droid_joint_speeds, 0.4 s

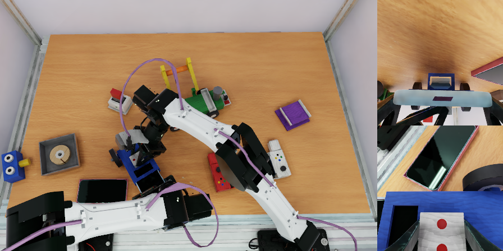R joints 47 144 124 -66 -48 -67, 237 147 67, -53 53 -66, 82 52 -23, 36. L joints -77 98 61 -64 -32 69, 144 90 75, 48 29 -83, -52 86 0, 76. Camera 0 -3 863, 40 -1 -92, -1 -100 1

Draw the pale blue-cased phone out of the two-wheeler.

[-0.05, 0.04, 0.03, 0.29, 0.11, 0.03, 0.78, -0.06, -0.01, 0.03, 0.00, 0.12, 0.00, 0.34]
